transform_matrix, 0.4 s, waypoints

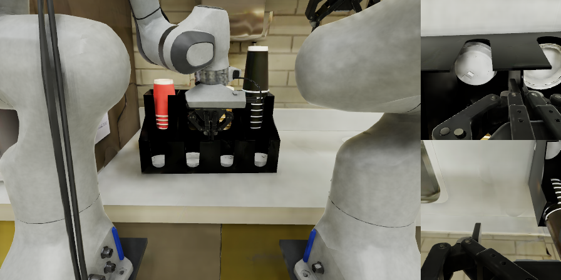R 344 -287 381, 47 -2 -88, 0 100 -2, 88. L 379 7 103, 23 0 -97, 1 100 0, 5. Camera -314 3 354, 94 1 -35, 1 -100 1
right matrix: -0.884 0.002 0.468 0.344 -0.008 1.000 -0.020 -0.287 -0.468 -0.022 -0.884 0.381; gripper: 0.088
left matrix: -0.973 0.011 0.231 0.379 0.010 1.000 -0.004 0.007 -0.231 -0.001 -0.973 0.103; gripper: 0.005

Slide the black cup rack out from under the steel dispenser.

left matrix: -0.970 0.003 0.242 0.357 0.003 1.000 0.000 -0.001 -0.242 0.000 -0.970 0.112; gripper: 0.039
